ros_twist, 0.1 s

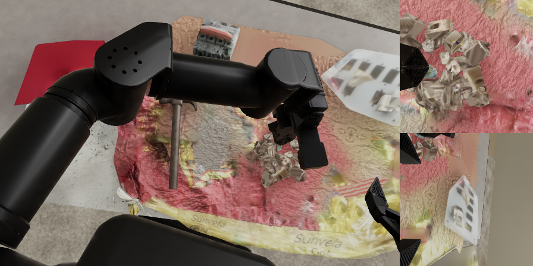R 380 -342 186, 80 20 -57, 25 -97 1, 103. L 421 -117 33, -8 -6 -99, -49 87 -2, 0. Camera 150 -1 859, 24 10 -97, 37 -93 0

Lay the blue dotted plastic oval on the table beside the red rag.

right_twist: {linear: {x: 0.000, y: 0.000, z: 0.000}, angular: {x: 0.00, y: 0.00, z: 0.00}}
right_gripper: {position: 0.103}
left_twist: {linear: {x: 0.001, y: -0.003, z: -0.005}, angular: {x: 0.06, y: -0.16, z: -0.20}}
left_gripper: {position: 0.015}
